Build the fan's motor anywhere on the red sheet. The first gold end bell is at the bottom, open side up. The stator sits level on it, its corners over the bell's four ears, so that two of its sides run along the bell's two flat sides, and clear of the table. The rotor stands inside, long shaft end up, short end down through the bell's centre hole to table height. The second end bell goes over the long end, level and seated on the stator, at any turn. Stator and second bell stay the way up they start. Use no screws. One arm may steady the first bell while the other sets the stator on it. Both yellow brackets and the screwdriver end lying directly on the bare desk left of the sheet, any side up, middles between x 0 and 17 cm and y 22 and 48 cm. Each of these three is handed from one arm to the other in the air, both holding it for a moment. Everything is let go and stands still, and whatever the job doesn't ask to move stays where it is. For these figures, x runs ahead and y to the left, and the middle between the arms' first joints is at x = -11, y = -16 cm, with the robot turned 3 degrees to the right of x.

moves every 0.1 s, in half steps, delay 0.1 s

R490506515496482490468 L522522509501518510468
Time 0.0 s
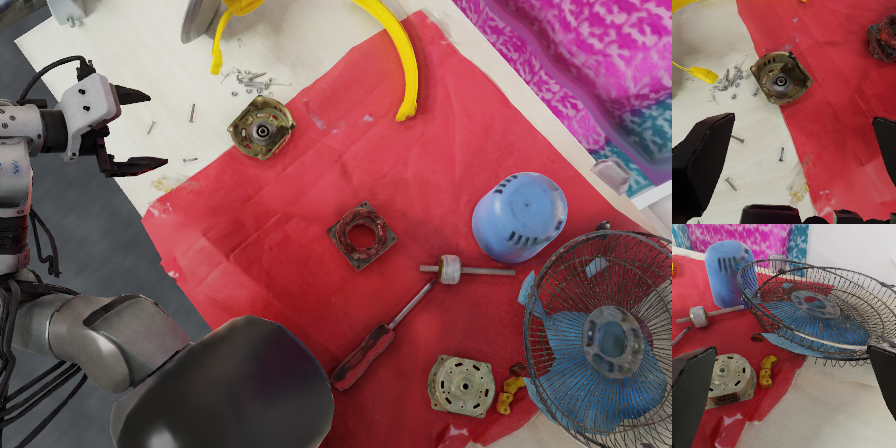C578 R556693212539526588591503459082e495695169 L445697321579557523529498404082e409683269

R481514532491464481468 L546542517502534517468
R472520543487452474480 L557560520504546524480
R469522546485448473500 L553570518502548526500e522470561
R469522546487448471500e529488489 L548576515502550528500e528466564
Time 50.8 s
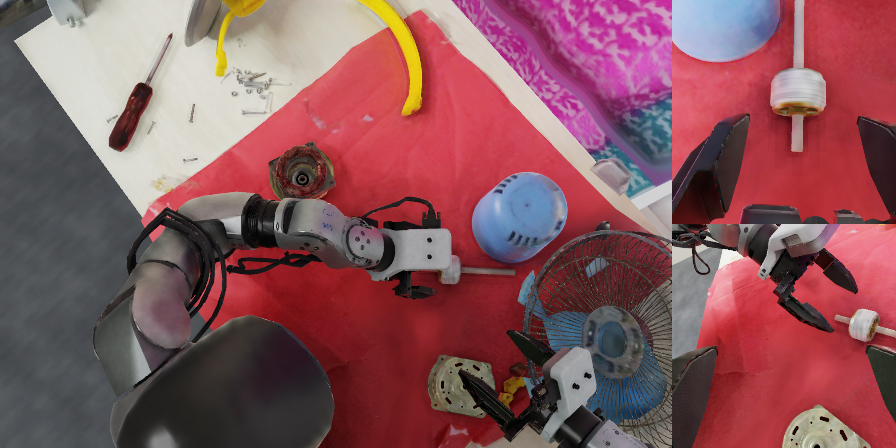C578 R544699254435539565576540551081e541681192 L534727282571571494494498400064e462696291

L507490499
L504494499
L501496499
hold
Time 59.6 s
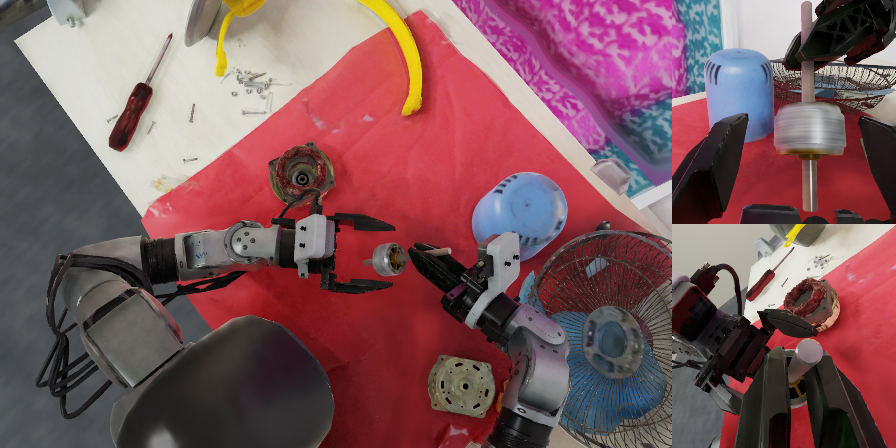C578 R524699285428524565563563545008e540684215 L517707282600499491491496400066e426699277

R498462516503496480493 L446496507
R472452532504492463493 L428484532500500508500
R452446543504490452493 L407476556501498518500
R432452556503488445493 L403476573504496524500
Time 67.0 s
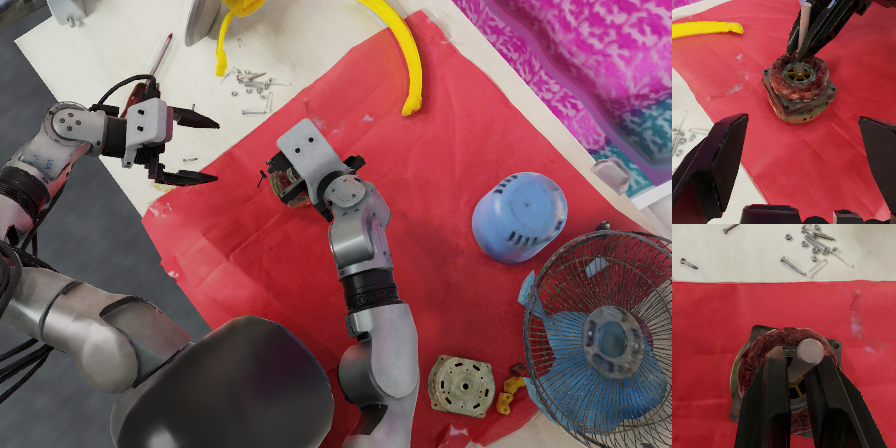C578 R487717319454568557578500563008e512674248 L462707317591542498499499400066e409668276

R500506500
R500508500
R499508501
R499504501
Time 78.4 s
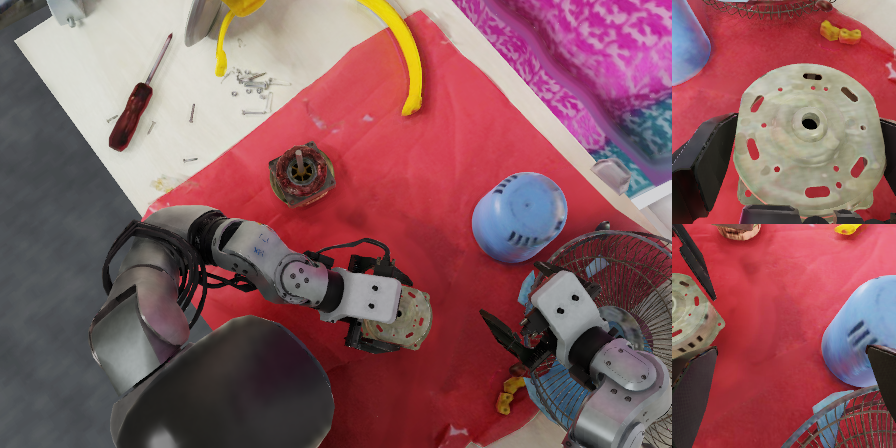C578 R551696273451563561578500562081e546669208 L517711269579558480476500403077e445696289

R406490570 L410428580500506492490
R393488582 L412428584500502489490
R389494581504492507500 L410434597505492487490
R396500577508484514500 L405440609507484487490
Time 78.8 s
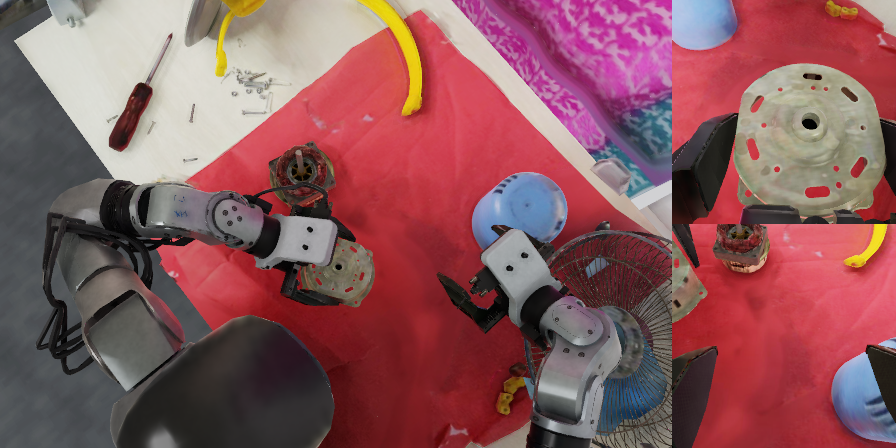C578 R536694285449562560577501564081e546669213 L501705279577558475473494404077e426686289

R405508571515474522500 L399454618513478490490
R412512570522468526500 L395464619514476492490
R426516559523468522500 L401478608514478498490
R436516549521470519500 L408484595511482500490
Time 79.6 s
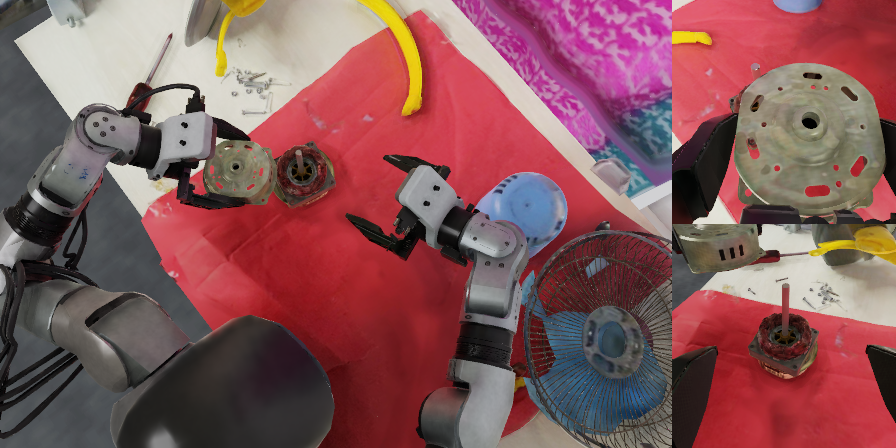C578 R509698304421536550554503584081e533676236 L472698308583555493493498400077e411682274

L494498506
R494498503 L496498504
R493498501 L496498504
R494498503 L496498504
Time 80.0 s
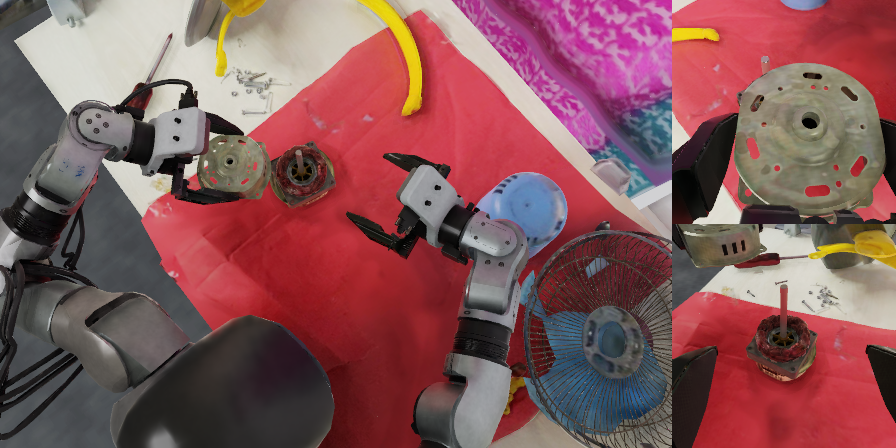C578 R510698305421534550554502584081e531676237 L471698309583555494494499400077e411682274

R493498501 L497498503
R493498501 L497498503
R493498501 L497498503
R493498501
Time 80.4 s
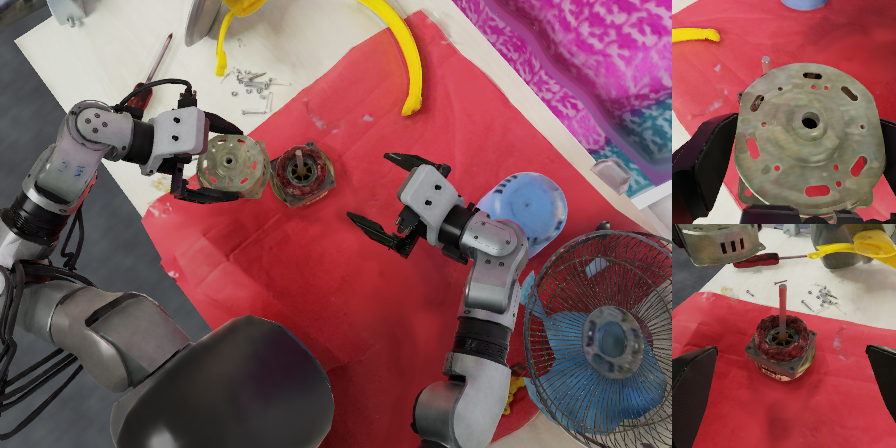C578 R510698305421534550554502584081e531676237 L471698309583555495494499400077e411682273

R493498501
R492496500
R492496500
R493498501
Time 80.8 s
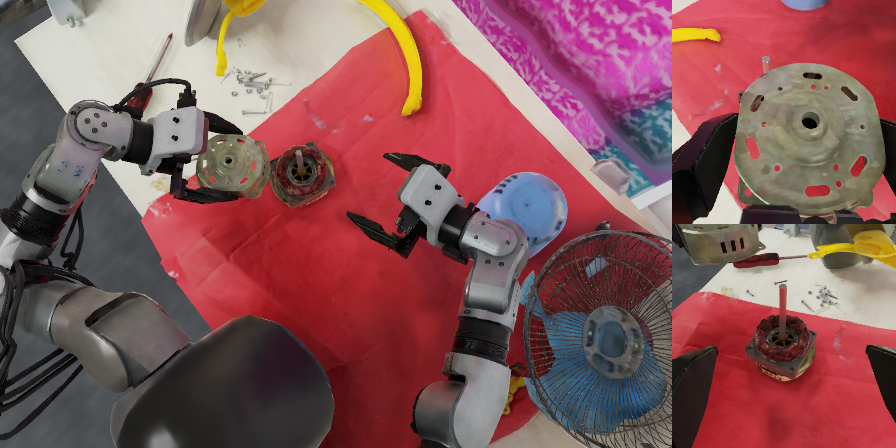C578 R510698305420534550554502584081e531676237 L470698310583555495494499400077e411682273

R496500501
hold
R497500500
R494498500
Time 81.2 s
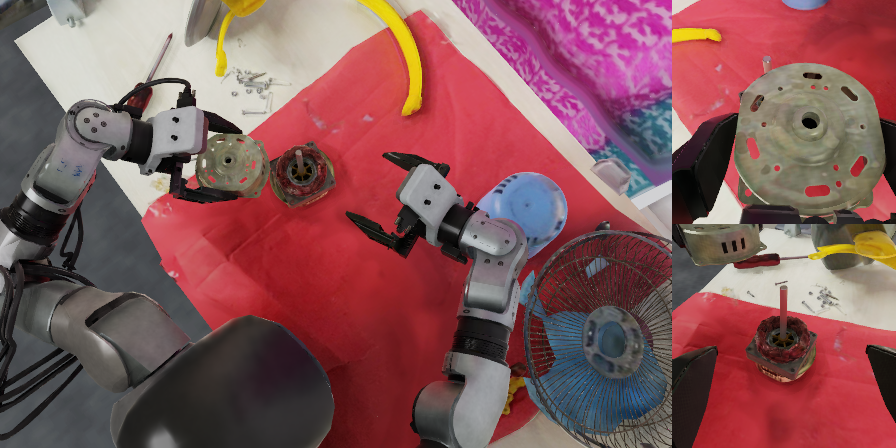C578 R509698305420534550554502584081e531676237 L470698310583555495494500400077e412681276

R494498500 L546502514
R494498500 L591504529500500503490
L611512533
L597528527491498505490
L555542514490498504490
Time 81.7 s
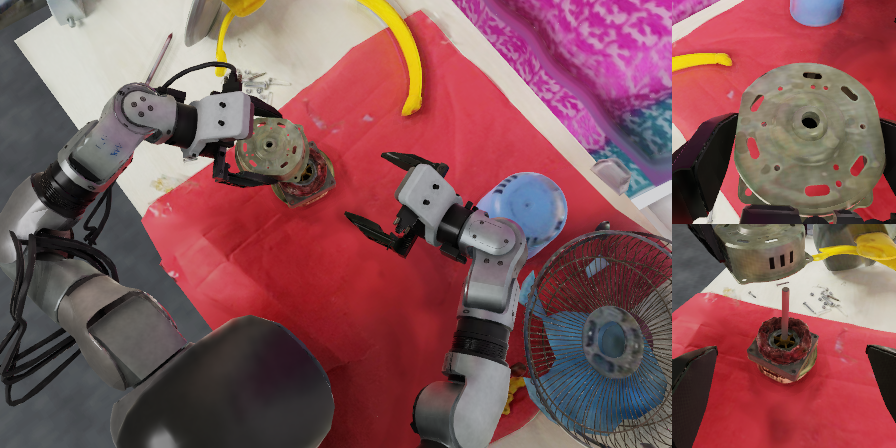C578 R509698305420534549553502585081e531676237 L485697315583556496493503400077e417680284

L524550505491498505490
L504546499
L504534499
L506522500
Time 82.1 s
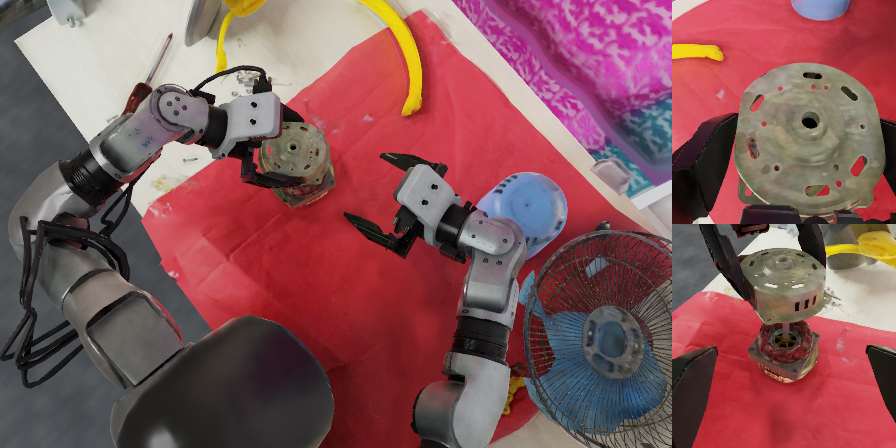C578 R509698305420535549553502585081e531676237 L489705316581558494494498400077e421681287

L503518500
L503510500
L503504500
hold
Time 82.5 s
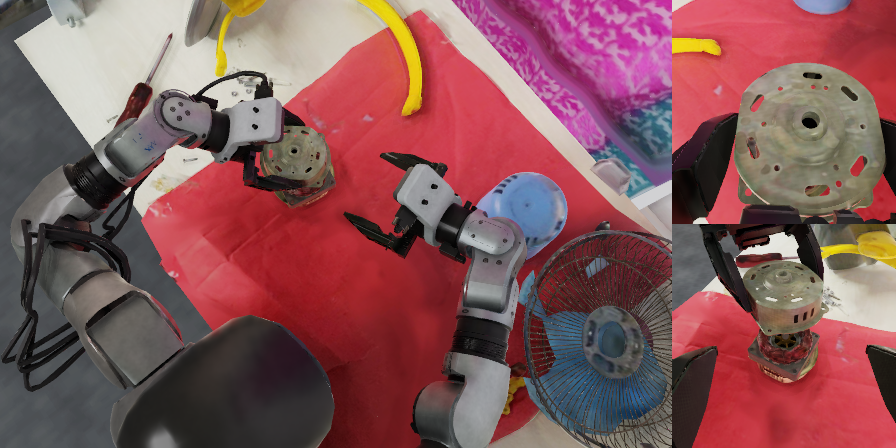C578 R509698305420535549553502585081e531676237 L489707316581558494494498400077e421682287

hold
hold
hold
hold
L503498500
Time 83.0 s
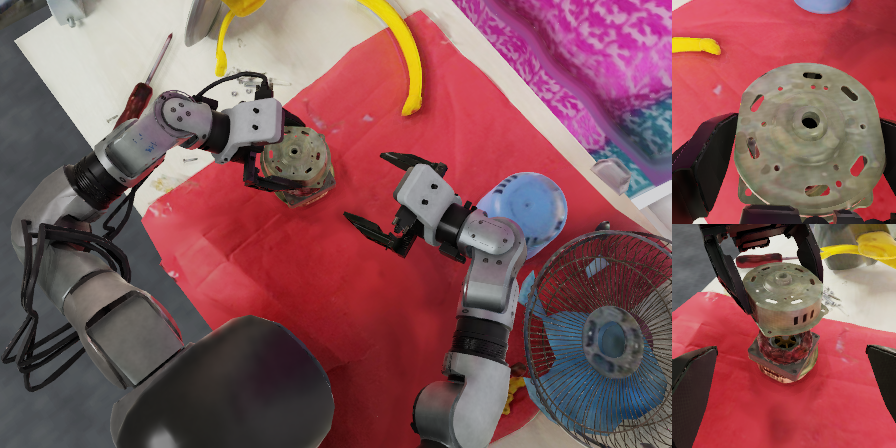C578 R509698305420535549553502585081e531676237 L489707316581558494494498400077e421682287

L503498500
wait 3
L501500501
L503502503
L503504503
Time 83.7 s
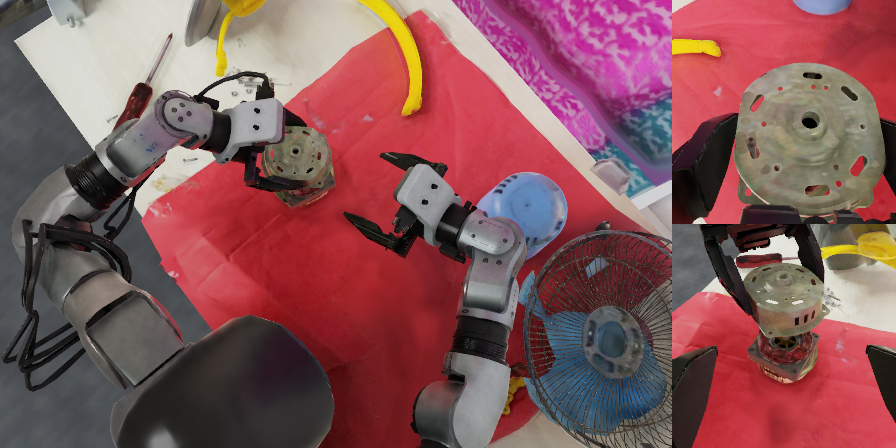C578 R509698305420535549553502585081e531676237 L490707316582558494494499400077e421682287

L501506501
L501506501
L500506500
L500508500
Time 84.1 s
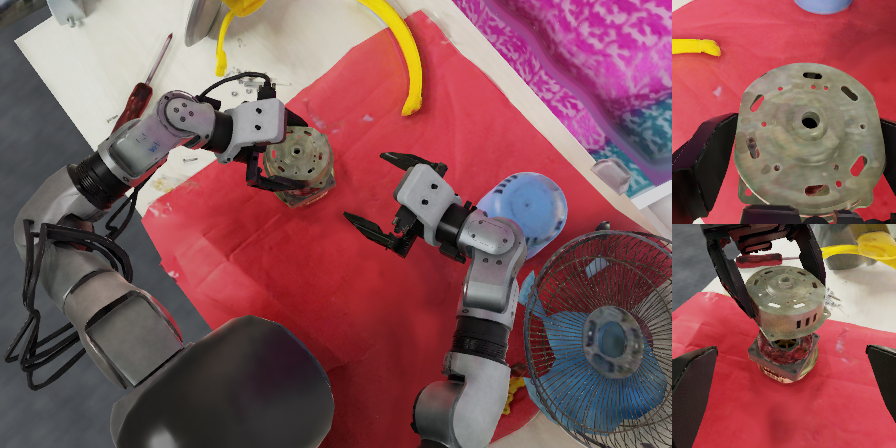C578 R509698305420535549553502585081e531676237 L490708316582557494494499400077e421683287

L500508500
L497510500
L497508500
L497506500
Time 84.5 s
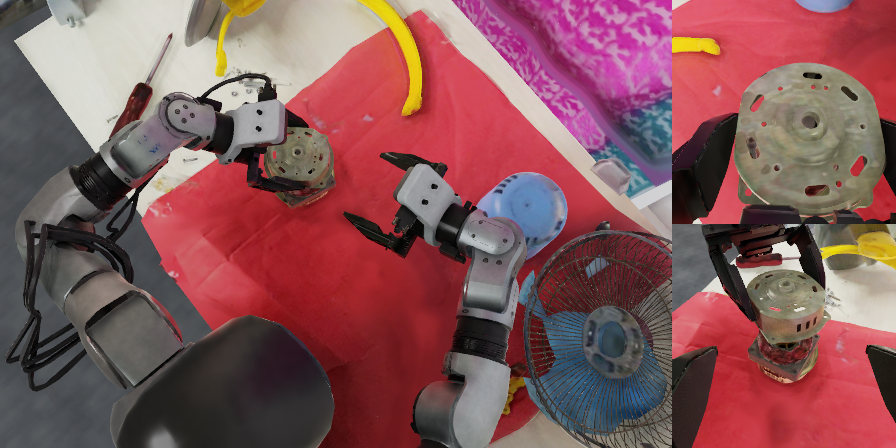C578 R509698305420535549553502585081e531676237 L490709316582557494494499400077e421683287

L497506500
L497506500
L499504499
hold
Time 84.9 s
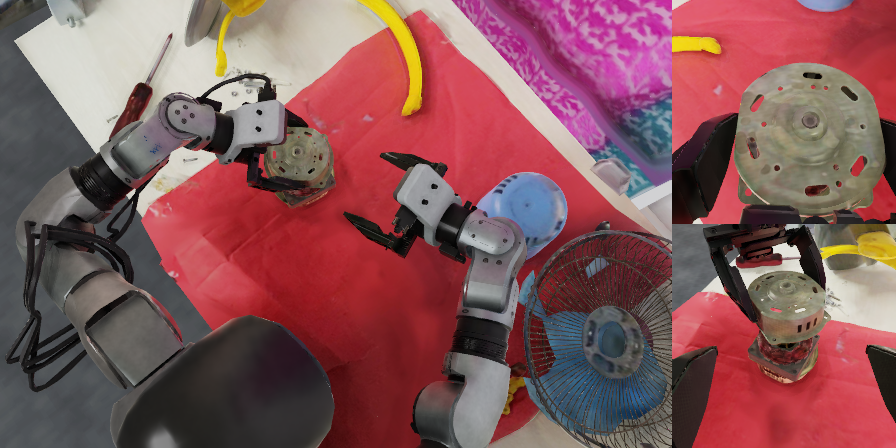C578 R509698305420535549553502585081e531676237 L490710316582557494494499400077e421684286

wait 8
L500512500
L500524500
L501540501
L500550503
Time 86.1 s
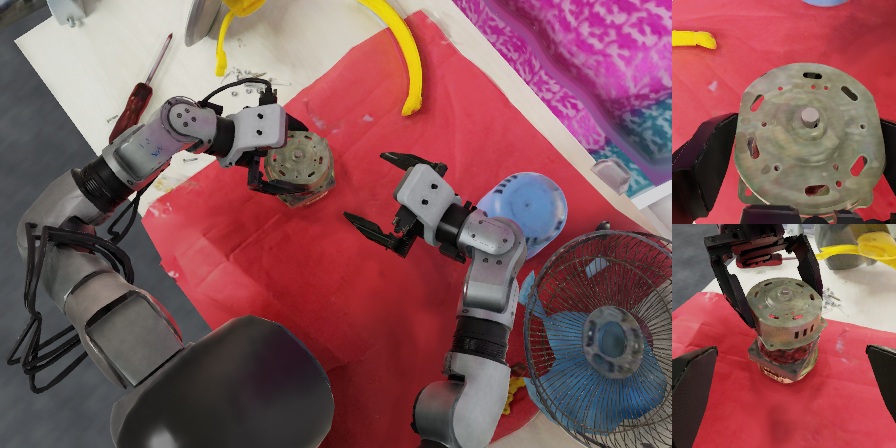C578 R509698305420535549553502585081e531676237 L490713316582558494494498400077e421685286

L500550503
L501546501
L503534503
L501526501
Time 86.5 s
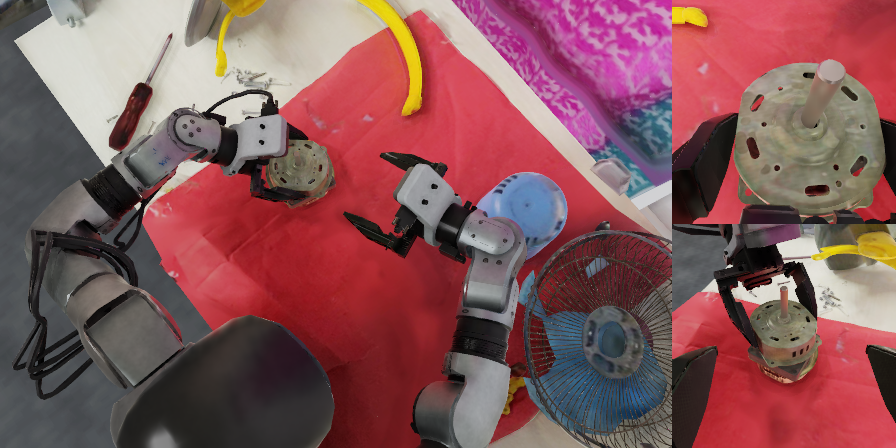C578 R509698305420535549553502585081e531676237 L490722316581558494494498400077e422688284

L501516501
L503510500
L503504500
hold
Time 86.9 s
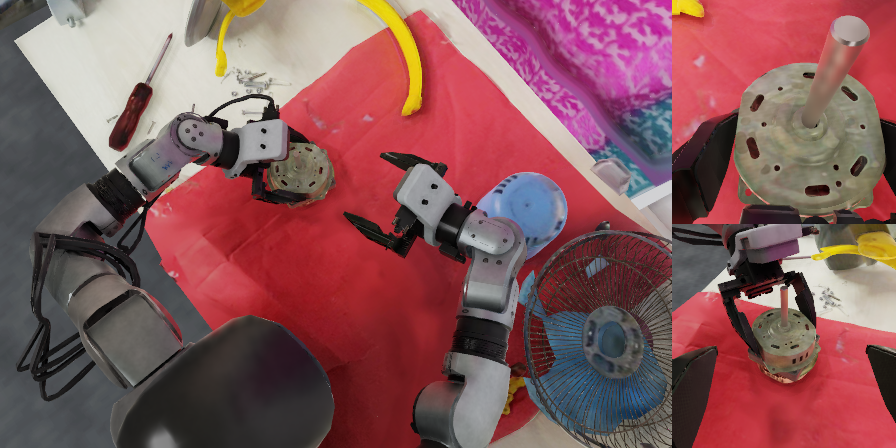C578 R509698305420535549553502585081e531676237 L490724316582558494494499400077e423689284

hold
hold
R500500500500500500469 L500502500500500500514
R500500500500500500469 L500502500500500500506
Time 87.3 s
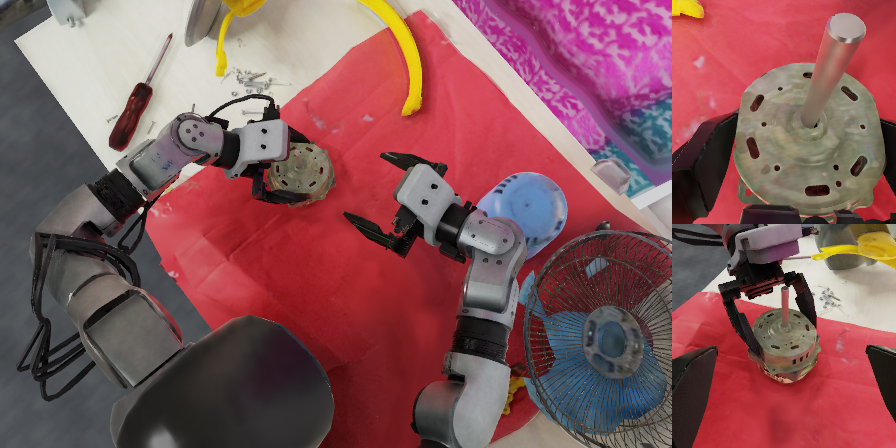C578 R509698305420535549553502585076e531676237 L490724316582557494494499400077e423690284

R500500500500500500480 L500502500500500500505
hold
hold
hold
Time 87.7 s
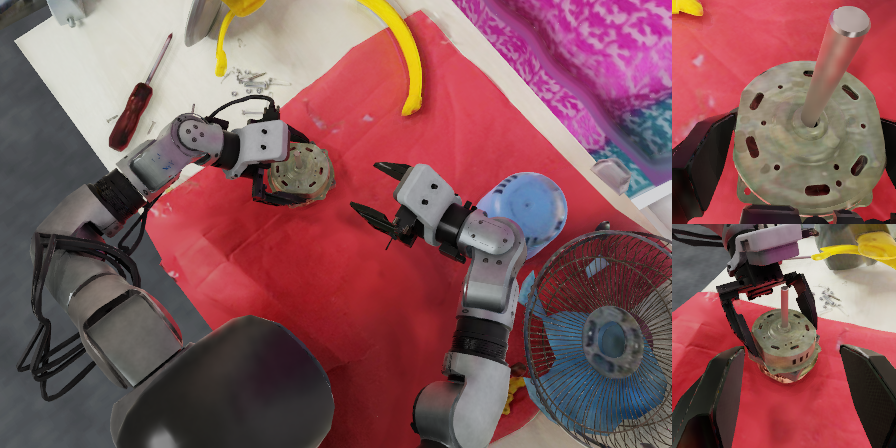C578 R509698305420535549553502585051e533678232 L490724316582558494494499400081e422689283

hold
R512512458496518498500 L483494502
R523524414494538497500 L465490503
R524528378490546496500 L450484506
R502518380494542497500 L450478509
R520514390497546497500 L457476507
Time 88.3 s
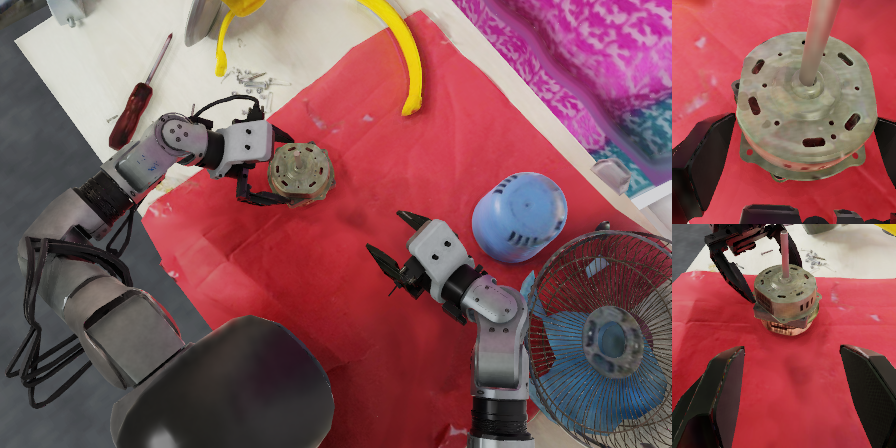C578 R516706287437541566574506567051e540683210 L482724316581559494494499400081e419688282

R534518396497550497500 L463478508
R546518404499550496500 L470482506
R555522407497552494500 L476486506
R564522414499552493500e448484393 L486490505
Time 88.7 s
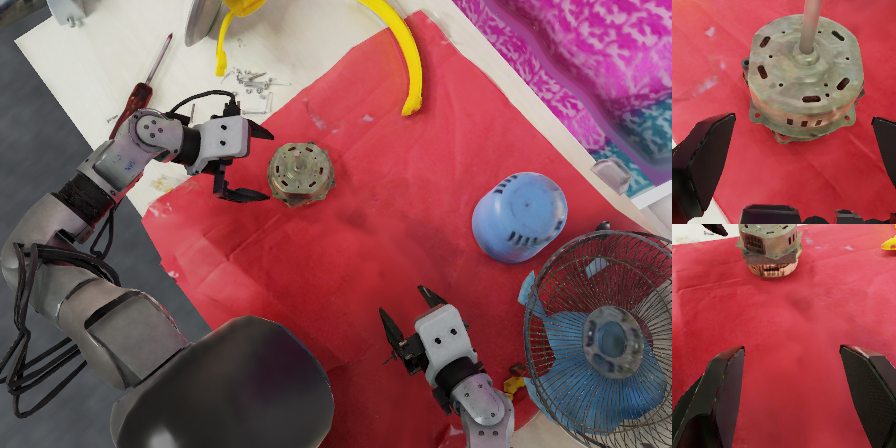C578 R522712269457546578589508544051e538683188 L477722317581558495494499400081e417686280

R570526417499552493500e442482407 L493494504
R583530419499552490500 L497496503
R593536417495552486500 L499496501
R601540421493554487500 L497496500
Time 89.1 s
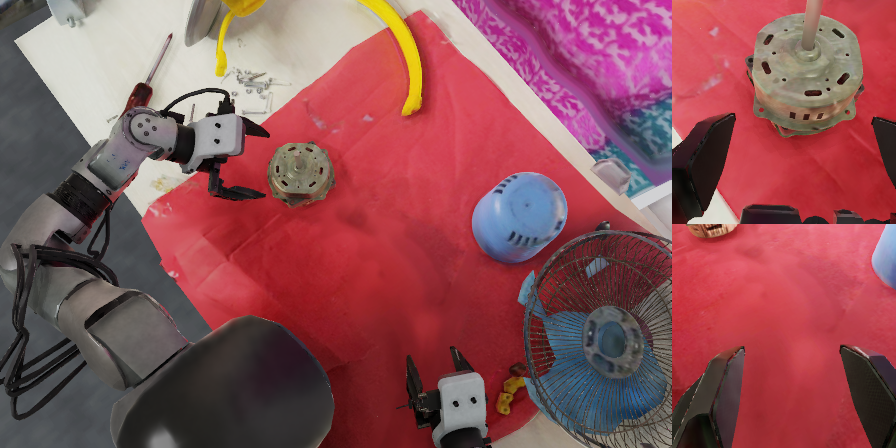C578 R532719253483550585599510514051e529680172 L476721317581558495494500400081e416686279

R605548419492554488500 L497496500
R598548426492548488500
R588548430492544491500e466520488
R568540444490534493500e475520494
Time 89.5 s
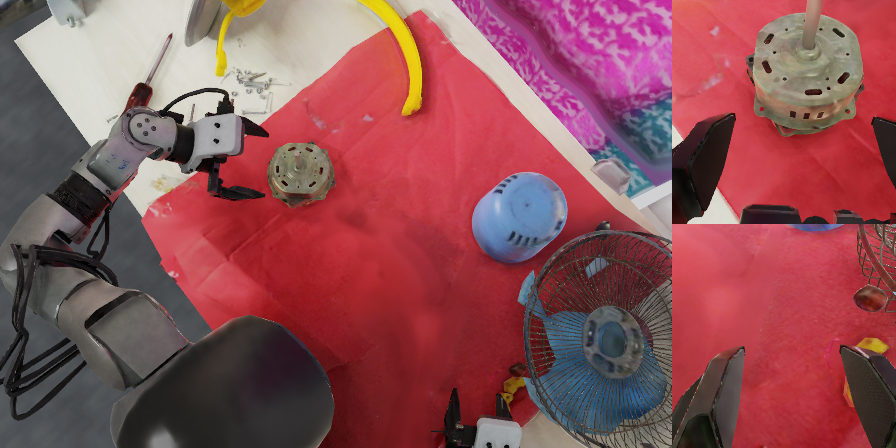C578 R550727240514553584598505480051e522680166 L476721317581558495494500400081e416685279

R555534450490528496500
R532524464490516496500
R516516474492508497500
R506508483494502497500
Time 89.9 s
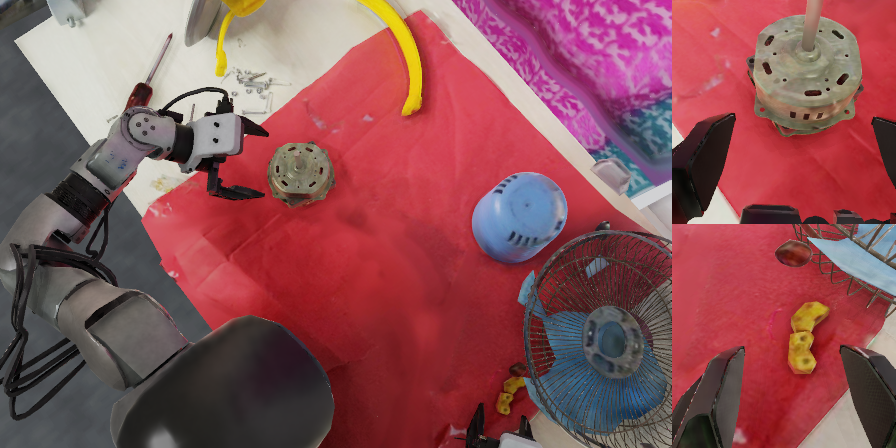C578 R556731236524554580595504469051e520682166 L476721317581558495494500400081e416685279

R503506483494502497500
R503508483494502497500
R502506484
R502506487
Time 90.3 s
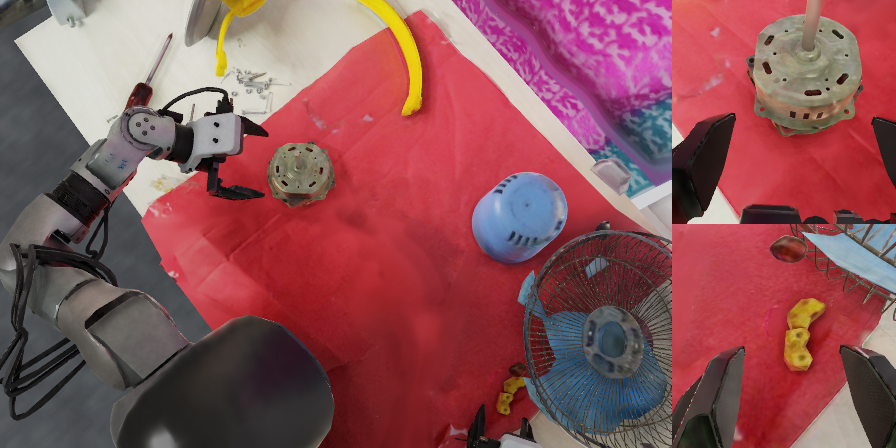C578 R556731235524555580595503469051e520682166 L476721317581558495494500400081e416685279

R502506487
R502506487
R502506487
R502506487
R503504489
R502504490
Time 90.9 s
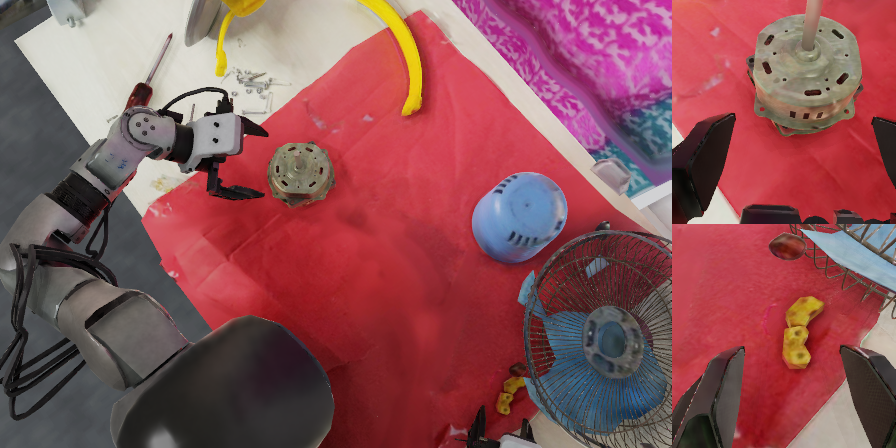C578 R556731235525555580595502469051e519682166 L476721317581558495494500400081e416685279

R502504490
R500504489
R500504489
R502504490
R500504492
R500504492
R500504492
R500504492
R500504492
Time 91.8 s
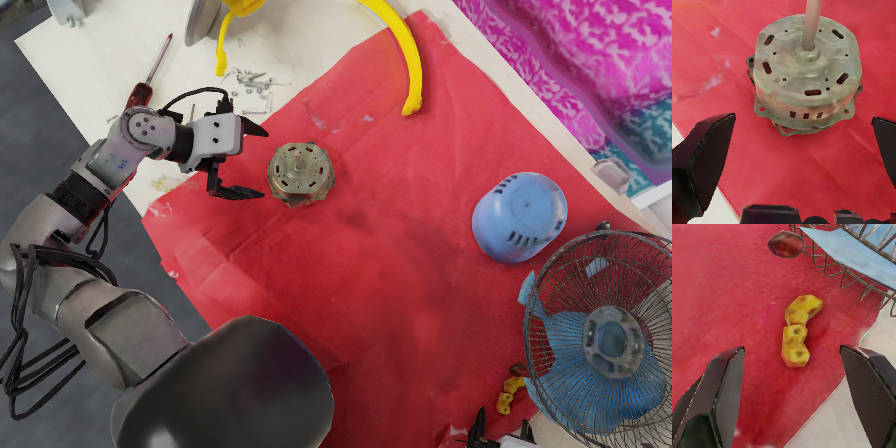C578 R556731234525555579595502469051e519682166 L476721317581558495494500400081e416685279

R502502493
R502500496
hold
hold
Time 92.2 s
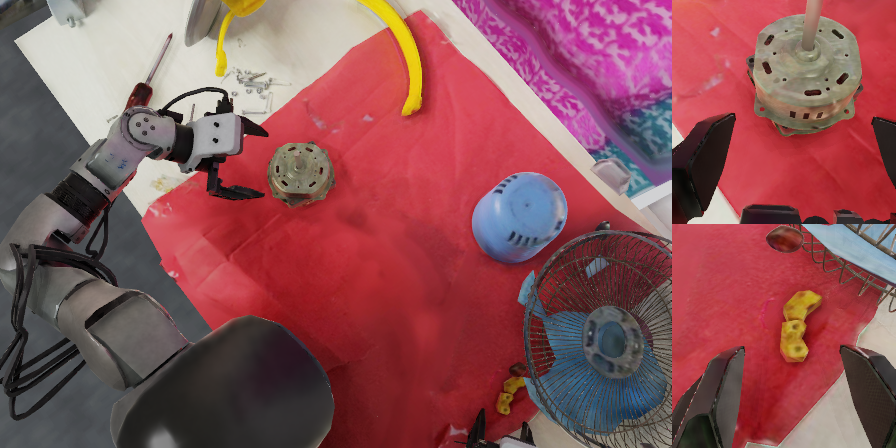C578 R556732234525556579595502468051e519682166 L476721317581558495494500400081e416685279

hold
R506514506499500501485
R511528514499502501485
R508536514499502501491
R500538506
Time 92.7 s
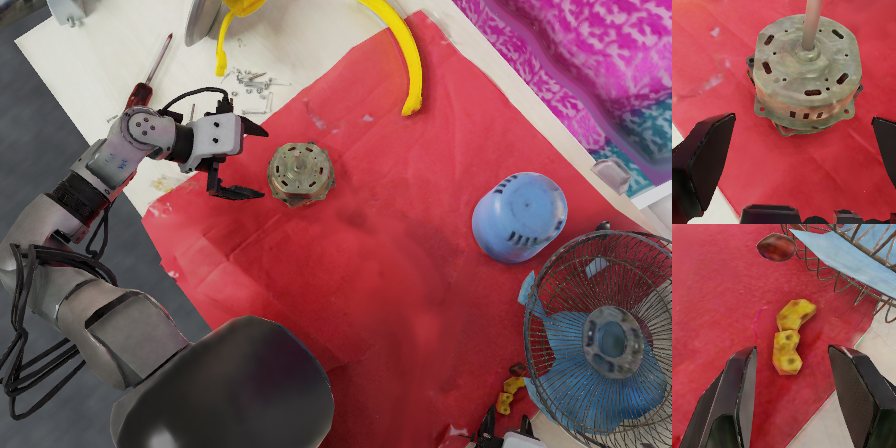C578 R559734236527555579594501467037e520684167 L476721317581558495494500400081e416685279

R497528503
R497520506
R496512504
R494508503
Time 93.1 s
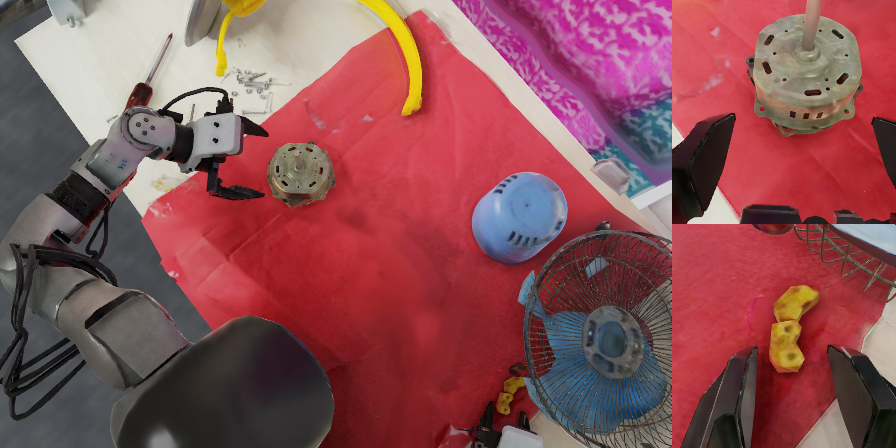C578 R559737237527556578594501467037e520687169 L476721317581558495494500400081e416685279

R496504501
R496504501
R496504501
R496504501
R494504503
R494504503
R494504503
R496502501
R496502501
R497502503
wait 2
R497502500
hold
R497502500500500503463 L500500500500500500469
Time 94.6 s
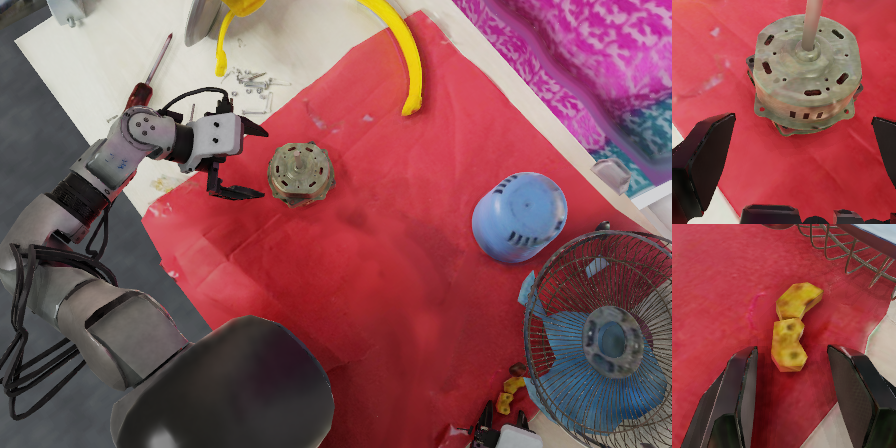C578 R559738237527556578594501467037e520687169 L476721317581558495494500400081e416685279

R497502500500500503463 L500500500500500500469
R497502500500500503477 L500500500500500500480
R497502500500500500483
R497502500500500500483
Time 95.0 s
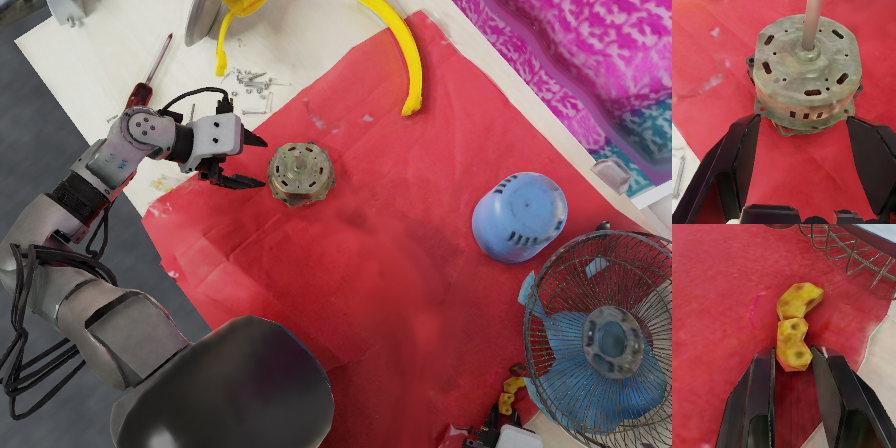C578 R558738237527556579595501467018e520687169 L476721317581558495494500400051e416685279

R499502501500500500483
hold
R494484500499492501490 L497494494500502497500
R490466498497484500490 L496486487502506496500
R481456507497466497490 L496478482503508494500
R477458516500456494490 L496476479503508492500
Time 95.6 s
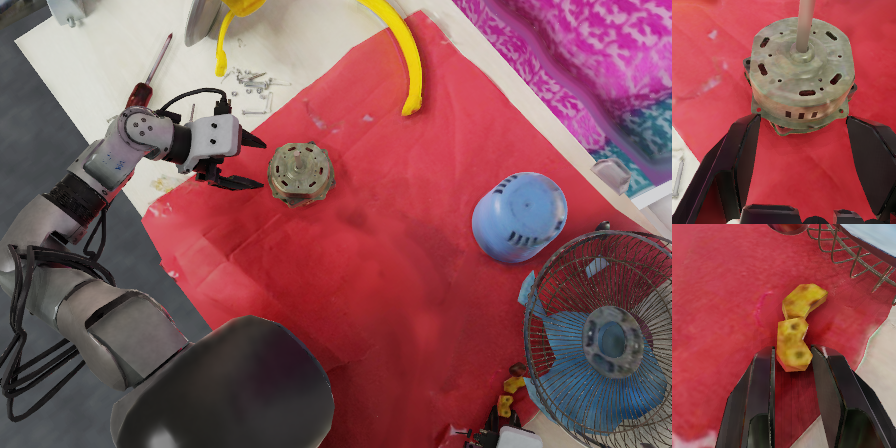C578 R557735236521558579597500474018e522684169 L475720316582557494492500400051e415685279

R457460536499448493490 L498474480503508492500
R436458549496446490490 L496472482503508492500
R414460560493444493490 L496474482503508492500
R405462563493444493490 L495474480503506492500
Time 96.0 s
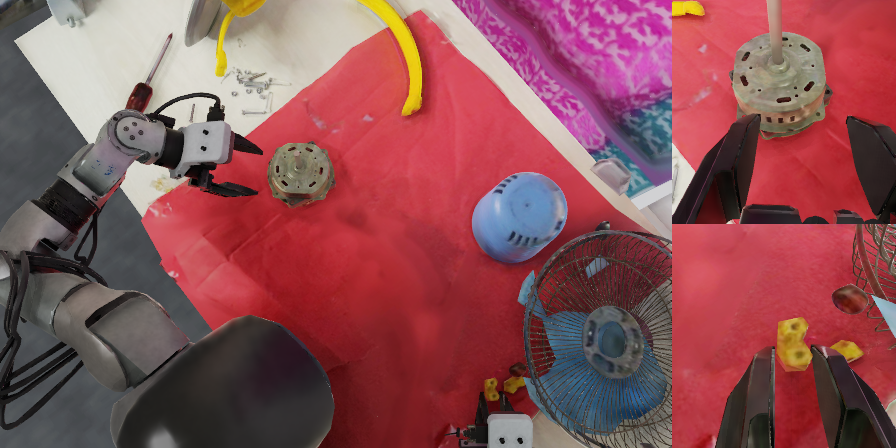C578 R550727243500558582600495504018e527680170 L474716312583555490487502401051e413683276

R395464569492446494490 L495474480503506492500
R388464574492446494490 L495474480503506492500
R381464575490446496490e542528576 L496474482503508492500
R378468572489446494490e541532599 L495476480503508492500
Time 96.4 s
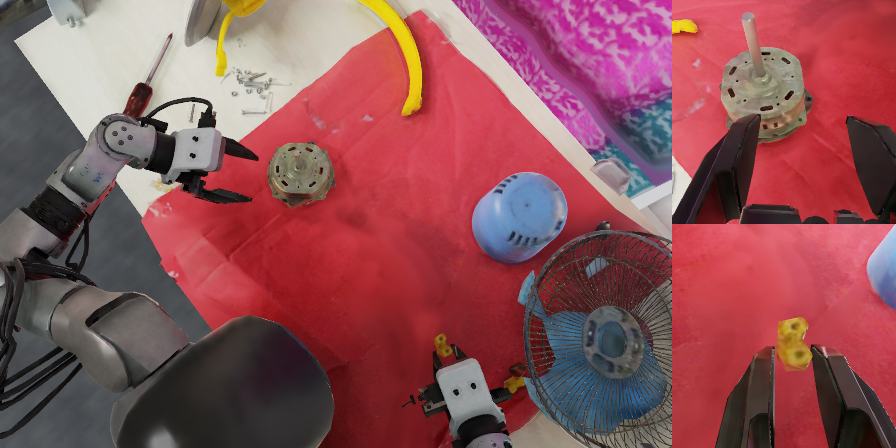C578 R533718258476560577592490537018e534680179 L473712309585552488484503401051e411682274

R381468569487448493490 L495476480503508492500
R385472568486448491490 L493476479503506492500
R387474566485448493490 L495476480503506492500
R389474566485450493490 L493476479502506493500
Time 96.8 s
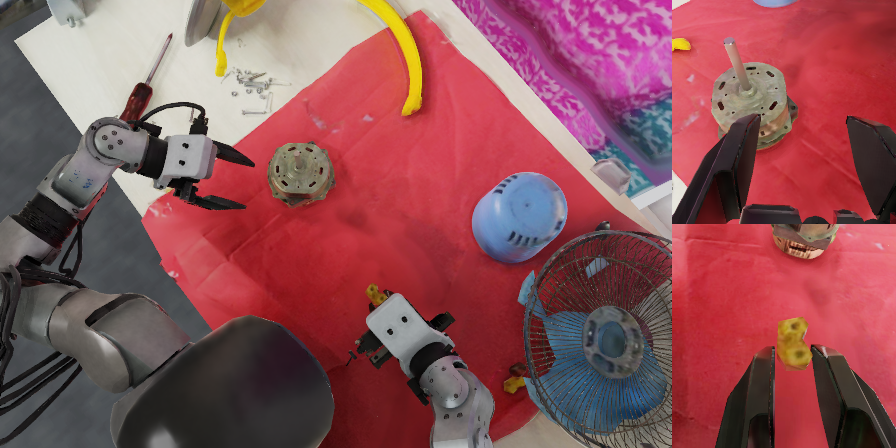C578 R511709273454563563574487566018e541683201 L472708306586549485479506402051e410682271

R399478565485452490490 L492462463505514487500
R406478564486452491490 L490446446506520483500
R429484553489456491490 L507460452506516486500
R448486547493462493490 L523482467504508493500
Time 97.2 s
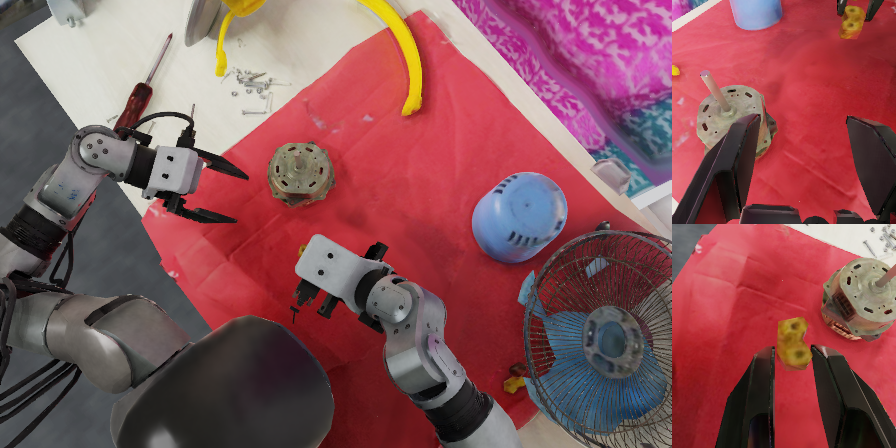C578 R492704284440569541548489587018e538678226 L471702299587544478472509405051e408681268

R446492551496474493490 L529502481
R433496561499482496490 L526510487
R456500544500492497490 L516508493
R489500524 L507506496
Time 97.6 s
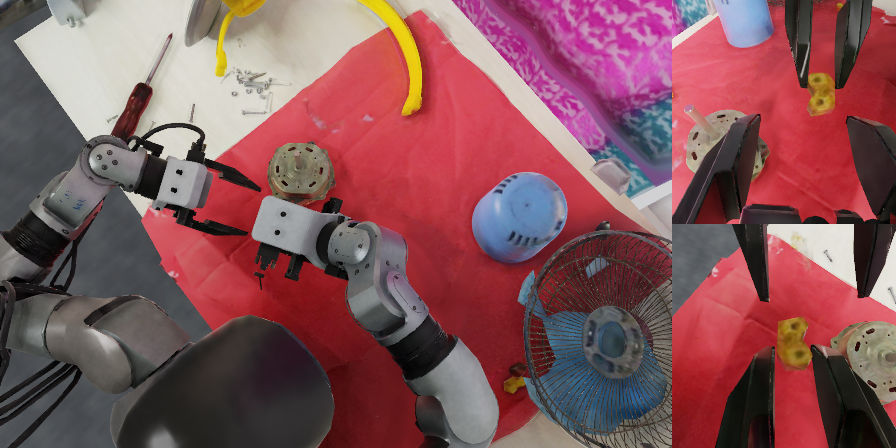C578 R480702292436571528532491594018e531673239 L475701295588542477469512406051e408681267

R507496510 L501506499
R500494506 L500504500
R500494506 L500504500
R498494504
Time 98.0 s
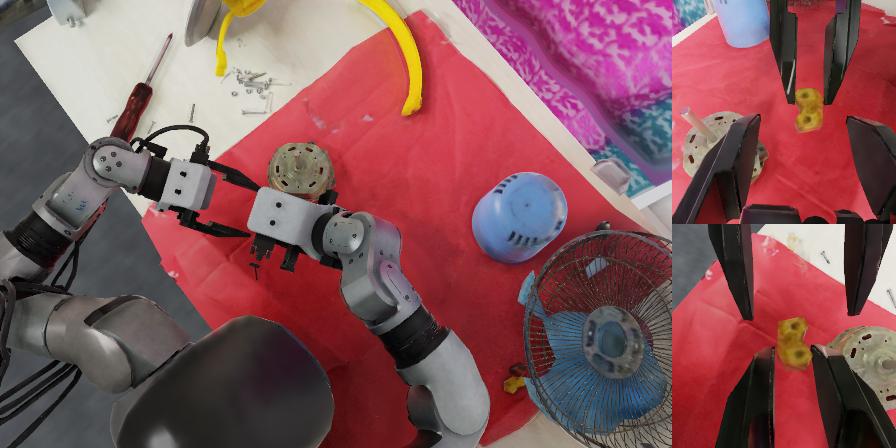C578 R480703294436572528533491594018e529672241 L476701295588542477469512406051e408681267

R498492504
R498492504
R498492504
R498492504
R498492504
R498494504
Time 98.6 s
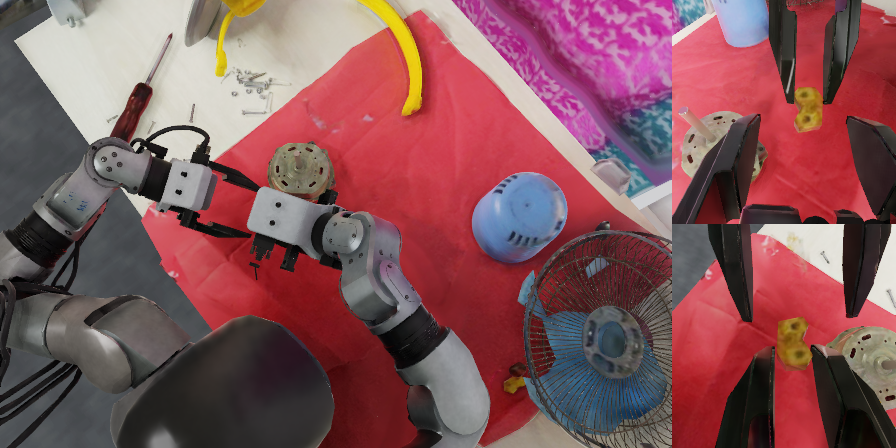C578 R480703294437572529532491594018e529672241 L476701295587543477469511405051e408681267

R498494504
R498494504 L503506497500498500484
R498494504 L509512495499498501484
R498494504 L510512493499500501490
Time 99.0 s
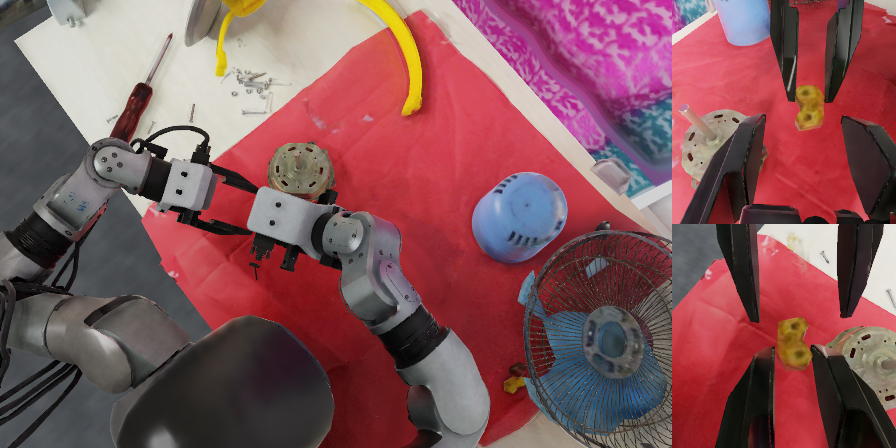C578 R480703294437572529532491594018e529672241 L476702295588543478471511405036e408682267

R500496503 L509510492
L504506493
L503502494
L503500497
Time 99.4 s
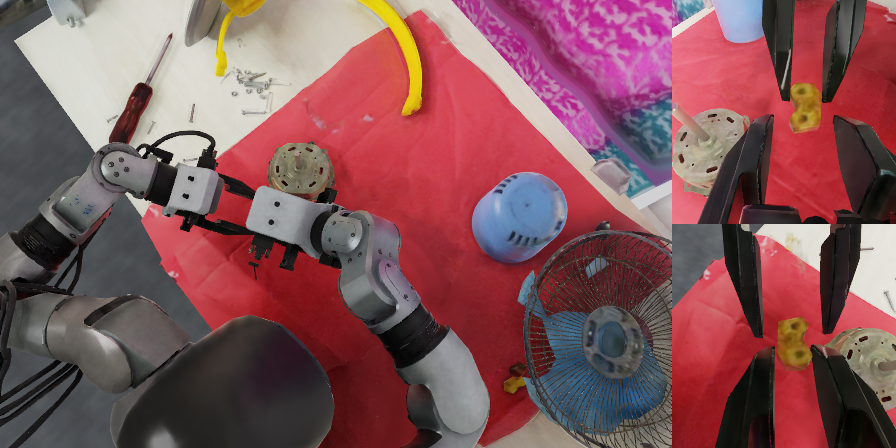C578 R480703294437572529532490594018e529672241 L477704294587543477470510405035e408682267

hold
hold
hold
hold
L500498497501500499465
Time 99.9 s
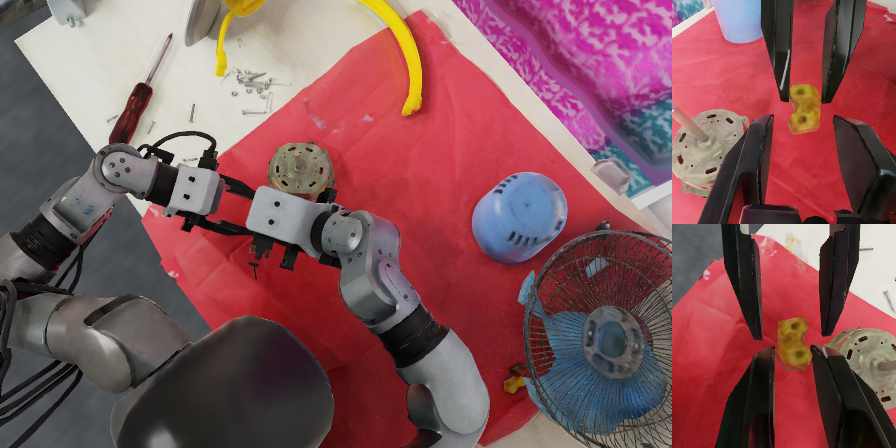C578 R480703294437572529532490594018e529672241 L477704294587543477470510405035e409682267

L500498497500500500465
L501500499500500500479
L500500497500500500484
L499500499500500500484
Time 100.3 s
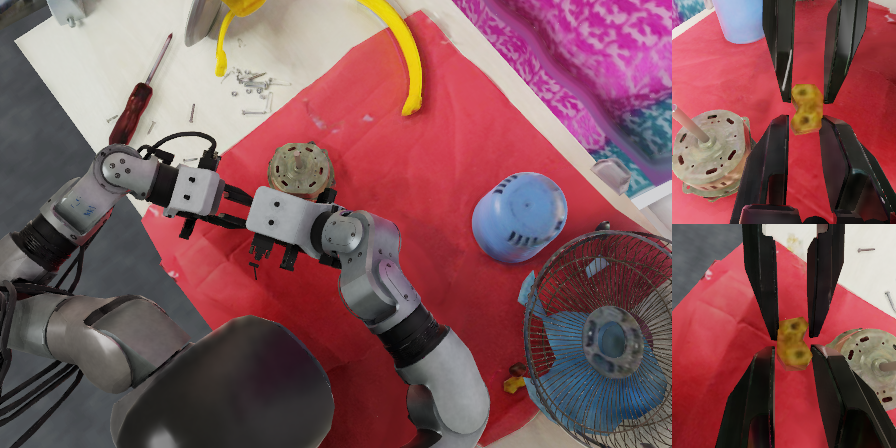C578 R480702294437572528531490594018e529672241 L477704294588543478471510405017e408682267

L499500499500500500484
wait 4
R500500500500500500535
R500500500500500500535
R499500499500500500528
R499500499499498499509
hold
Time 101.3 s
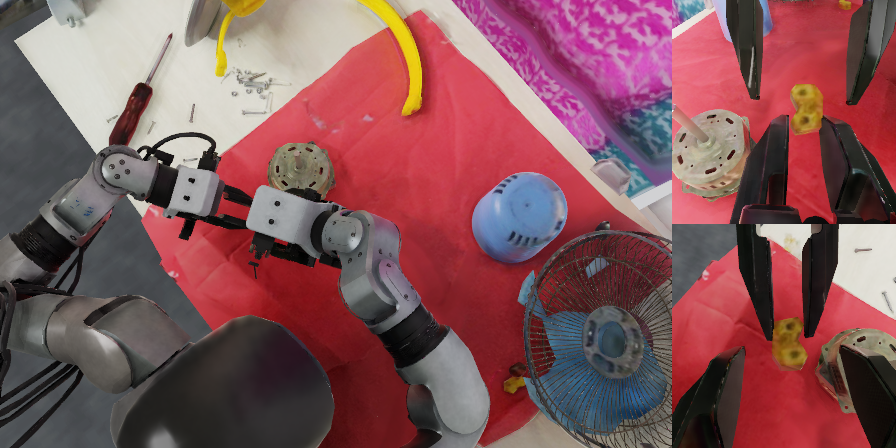C578 R480702295437572530532489594051e529672241 L477704294588543478471510405017e408682267

hold
R499502496
R514486486 L487502507
R532468481 L473506512
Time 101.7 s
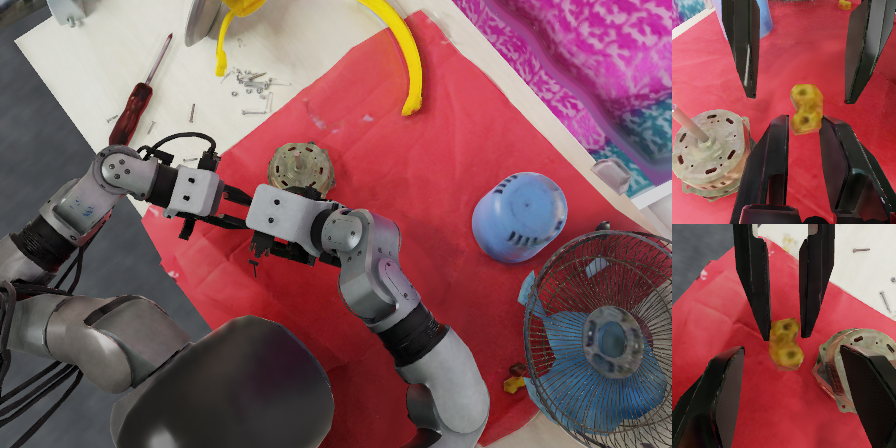C578 R480702295438572530532489594051e530672240 L477704294588543478471510405017e408682266

R561476456500510503500 L463512527497484500490
R575494437501518504500 L461514534496468501490
R594520416503526506500 L462514544494454503490
R597530408506528506500 L463514551494446506490
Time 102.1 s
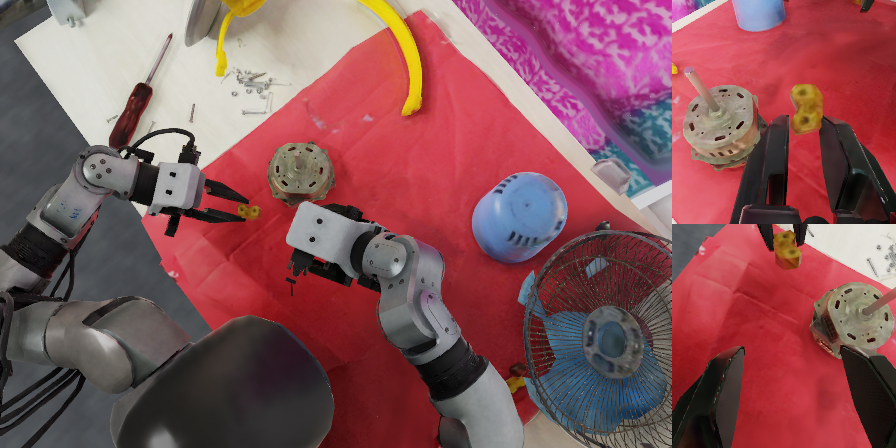C578 R496701286442572537543489589051e538673227 L470706299590543490485508401017e407683262

R587532417508536506500 L463514554493444504490
R568524432511540506500 L463516554493444504490
R554518449511546506500 L463518551491444503490
R554520455510552504500 L463520549493444504490
